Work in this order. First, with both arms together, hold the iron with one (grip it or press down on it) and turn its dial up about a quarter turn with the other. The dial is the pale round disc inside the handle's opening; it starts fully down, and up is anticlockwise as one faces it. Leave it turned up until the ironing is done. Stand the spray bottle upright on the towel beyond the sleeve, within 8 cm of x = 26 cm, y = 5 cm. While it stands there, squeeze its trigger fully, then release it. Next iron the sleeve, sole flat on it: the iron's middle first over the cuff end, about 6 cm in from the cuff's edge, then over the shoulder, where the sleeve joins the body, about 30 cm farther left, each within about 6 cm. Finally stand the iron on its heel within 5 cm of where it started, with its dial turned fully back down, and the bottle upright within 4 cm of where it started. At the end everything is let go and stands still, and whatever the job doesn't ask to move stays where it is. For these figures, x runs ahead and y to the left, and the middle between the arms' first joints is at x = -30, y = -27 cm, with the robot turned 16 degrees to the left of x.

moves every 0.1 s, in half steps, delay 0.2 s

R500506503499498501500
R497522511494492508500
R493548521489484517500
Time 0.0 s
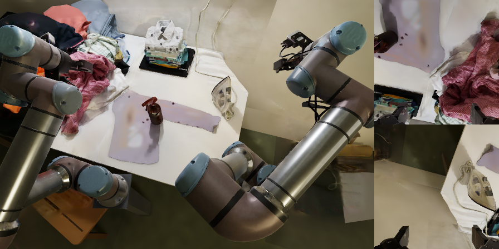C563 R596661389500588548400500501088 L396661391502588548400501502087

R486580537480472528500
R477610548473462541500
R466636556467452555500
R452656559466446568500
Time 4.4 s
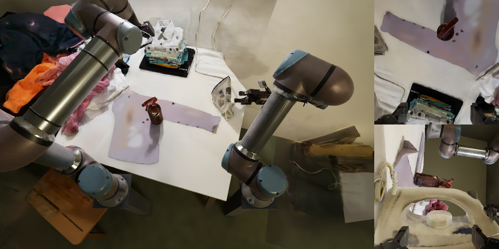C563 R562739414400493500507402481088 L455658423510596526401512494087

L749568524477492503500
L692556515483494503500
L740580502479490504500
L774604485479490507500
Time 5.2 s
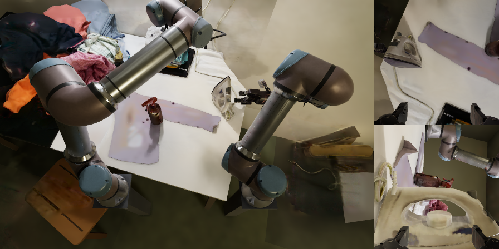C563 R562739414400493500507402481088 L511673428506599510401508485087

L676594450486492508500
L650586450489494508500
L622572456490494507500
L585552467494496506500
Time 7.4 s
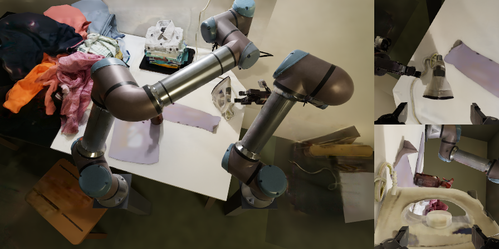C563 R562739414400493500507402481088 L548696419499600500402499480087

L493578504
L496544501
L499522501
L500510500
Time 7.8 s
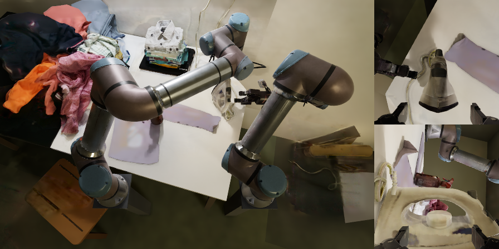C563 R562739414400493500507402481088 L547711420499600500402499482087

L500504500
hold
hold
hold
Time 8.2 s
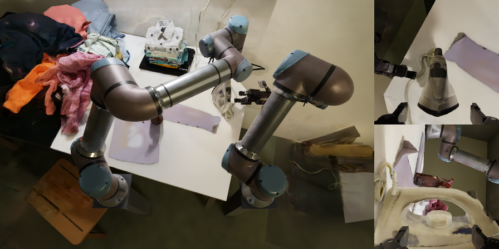C563 R562739414400493500507402481088 L547713420499600500402499482087

hold
R500500500500500500468 L500498500500500500460
R500500500500500500468 L500498500500500500460
R500500500500500500468 L500498500500500500460
hold
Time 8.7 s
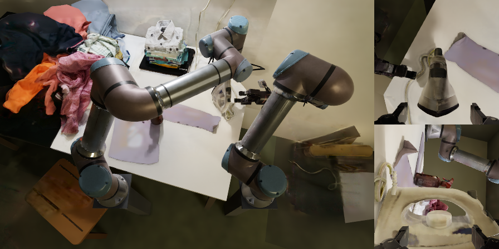C563 R562739414400493500507402481088 L547713420499600500402499482087

R500500500500500500480 L500498500500500500460
R500500500500500500495 L500500500500500500460
L500500500500500500460
L501500499500500500460
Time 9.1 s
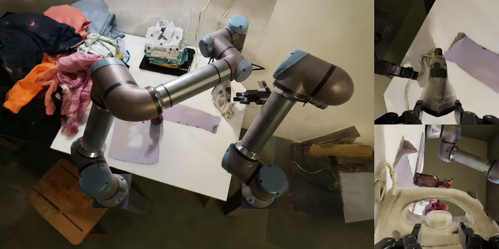C563 R562739414400493500507402481055 L547713420499600500402499482047

L500500500500500500460
L500500500500500500460
L500500500500500500460
hold
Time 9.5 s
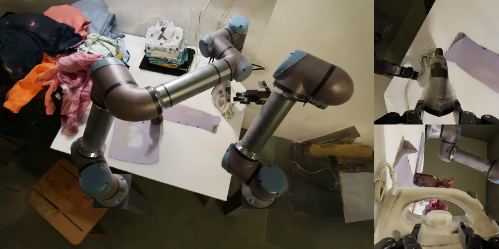C563 R562739414400493500507402481055 L547713420499600500402499482044

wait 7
R490500499501498504500
R469498494500496514500
R445498490498492527500
R424498488495490538500
R418498488494490542500
R428498490493492538500
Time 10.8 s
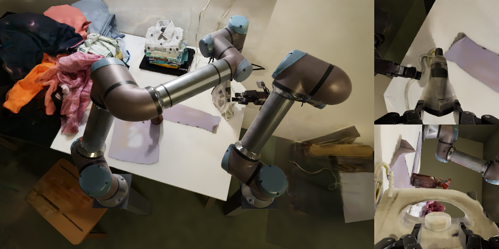C563 R559738413401488499512403481055 L547713420499600500402499482044

R449500494494494528500
R469500497497498517500
R483500500499498510500
R492500500
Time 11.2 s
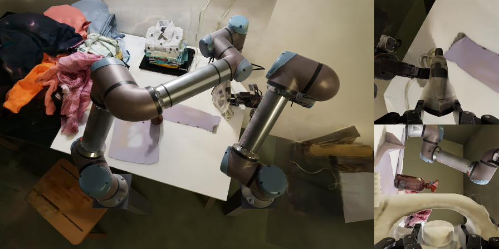C563 R550738412404472496528405485055 L547713420499600500402499482044

R494500500
hold
hold
hold
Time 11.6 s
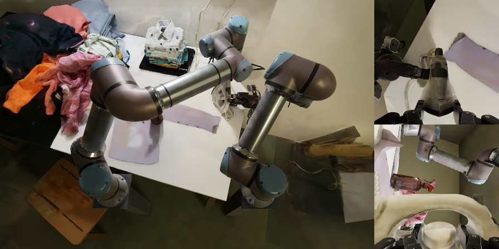C563 R549738412405469495531406485055 L547713420499600500402499482044

hold
R501502499499500499488
R501502499499500499488
R501502499499500499488
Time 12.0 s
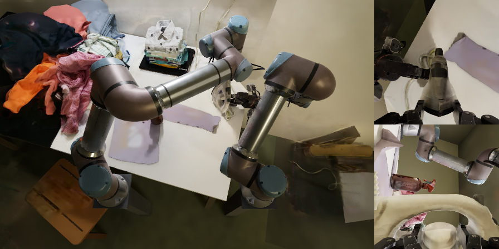C563 R549738412405469495531406485055 L547713420499600500402499482044

R501500499
hold
hold
hold
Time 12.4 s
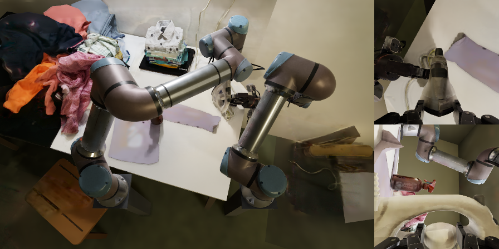C563 R549738411405469495531406486048 L547713420499600500402499482044

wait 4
R501498501504504487490
R501498501507508473490
R501498501509510460490
R501498501512512452490
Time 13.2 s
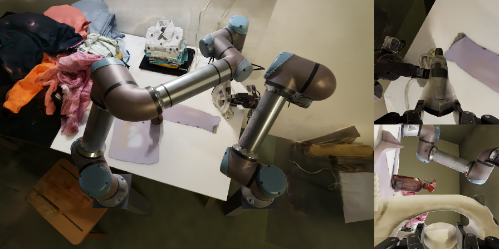C563 R549738411404471495530406486048 L547713420499600500402499482044

R501498501513512448490
R501496501512512446490
R501496501513512445490
R500496503513512445490
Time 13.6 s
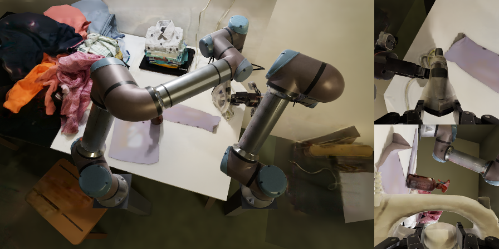C563 R549738411401489499511402481048 L547713420499600500402499482044

R500496503510510459490
R500496503506508472490
R500496503504506484490
R499496501501504493490
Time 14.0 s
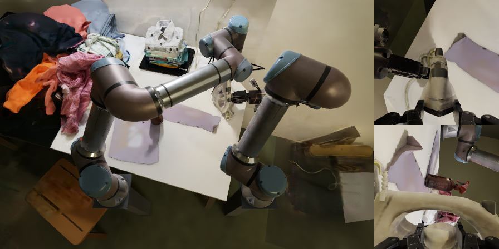C563 R549738411401510503489403476048 L547713420499600500402499482044

hold
hold
hold
hold
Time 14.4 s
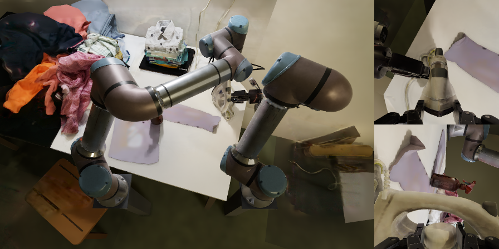C563 R549738412401515505484404476048 L547713420499600500402499482044

hold
R501498501501498501514
R503498500501498501508
R504498501500496508508
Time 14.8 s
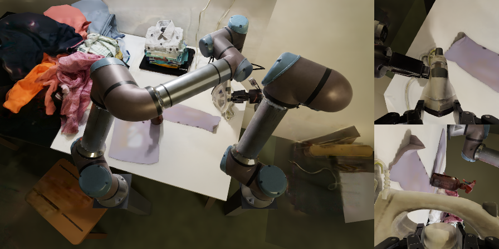C563 R549738412401515505484404476048 L547712420499600500402499482044

R506500500497496517508 L501504499
R507502501494494523500 L501504499
R506504500494494523500
R506504500494492531500
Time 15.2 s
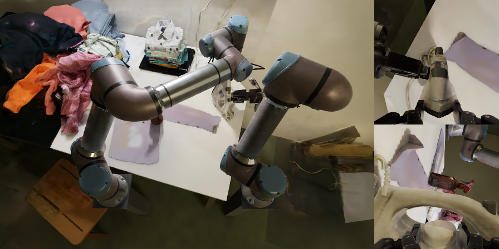C563 R549737412401513505487404475057 L547712420499600500402499482044

R503506500493490538500
R501506499491490542500
R499504499490490547500
R497504500491490542500
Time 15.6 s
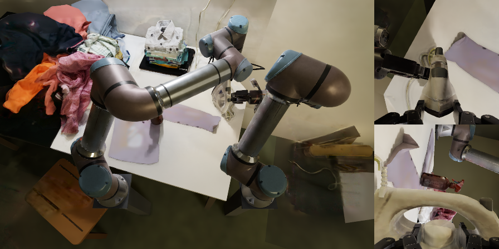C563 R550738412400501502499403478056 L547712420499600500402499482044

R496504499491490542500
R496504499491490542500
R496504499493492538500
R496502499494494528500
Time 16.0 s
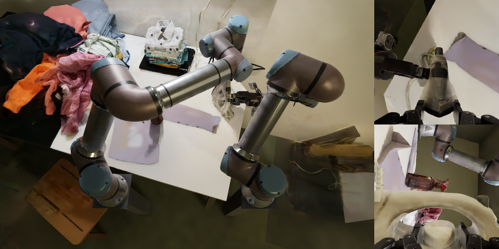C563 R549738412401483498517403482056 L547712420499600500402499482044

R499502499496496518500
R499502499497498511500
R500502500499498507500
hold
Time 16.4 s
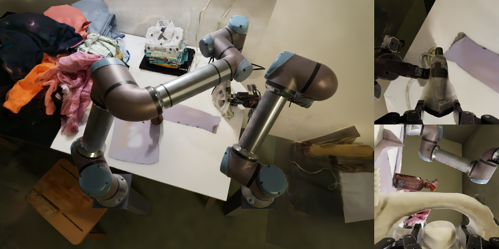C563 R549738412404471496529405485056 L547712420499600500402499482044

hold
hold
hold
R500502500501500499487
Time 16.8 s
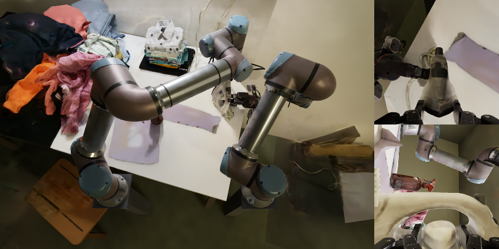C563 R549738412405469496531406485056 L547712420499600500402499482044

R500500500501500499487
R500500500500500497487
hold
hold
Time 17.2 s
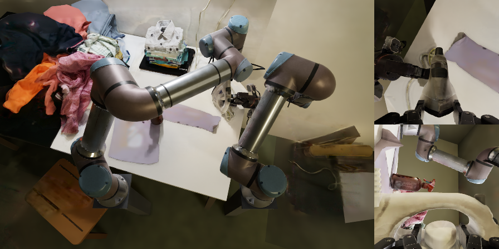C563 R549738412405469495532406485047 L547712420499600500402499482044

hold
hold
hold
hold
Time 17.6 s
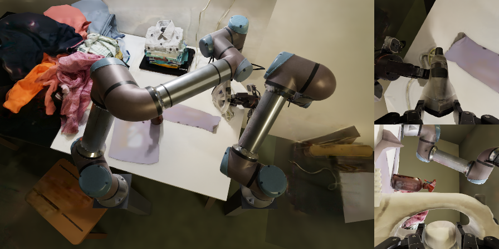C563 R549738412405470495531406485046 L547713420499600500402499482044

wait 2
R500498500503504489500
R500498500506506475500
R500498500509510460500
R500498500510512453500
R500498500510512448500
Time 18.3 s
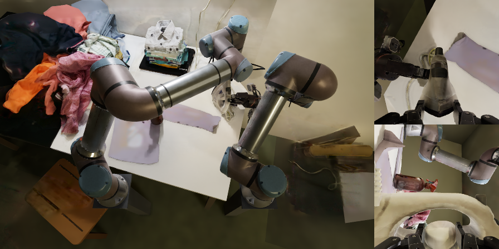C563 R549738412404474496527405484046 L547712420499600500402499482044

R500498500512512446500
R500498500512512446500
R500496500512512446500
R499498499509510458500
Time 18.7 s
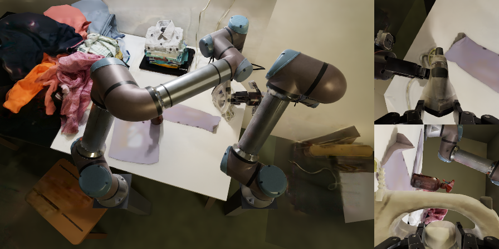C563 R549738412400497500503402479046 L547712420499600500402499482044

R499498499506508472500
R499498499504504484500
R499498499501502493500
hold
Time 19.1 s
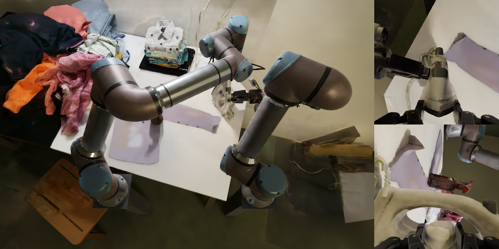C563 R549738412401513504486404476046 L547712420499600500402499482044

hold
hold
hold
hold
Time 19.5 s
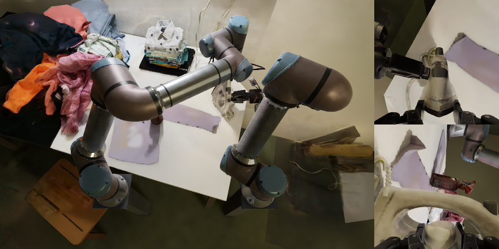C563 R549738412401515505484404475046 L547712420499600500402499482044

R500498500500500500510
R500498500500500500510
R503498500497498508510
R504498501497496517510
R507498501497496523500
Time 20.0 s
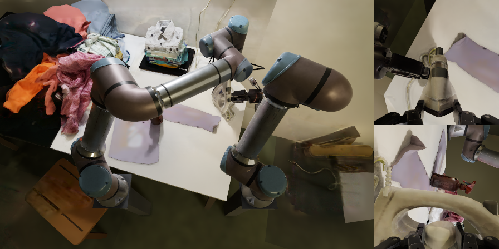C563 R549738412401515505484404475049 L547712420499600500402499482044

R507502501496496524500
R506502503494494531500
R504504501493492538500
R501504501491490542500
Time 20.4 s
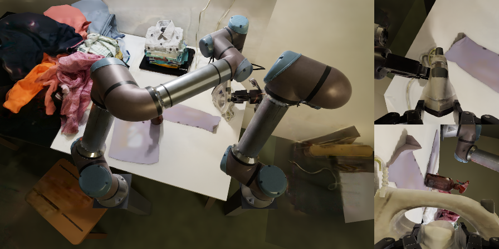C563 R549738412400507503492403477056 L547712420499600500402499482044

R499504501490490544500
R499504501491492540500
R496502501491492540500
R496502501493492541500
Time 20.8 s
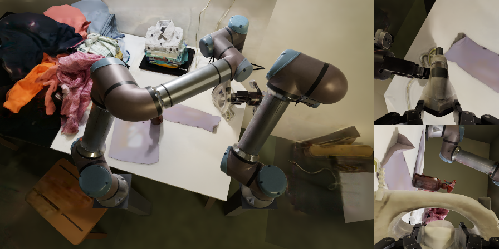C563 R549738412400491499509402480056 L547712420499600500402499482044

R496502501493492538500
R497502500494494528500
R500504500496496518500
R500504500499498510500
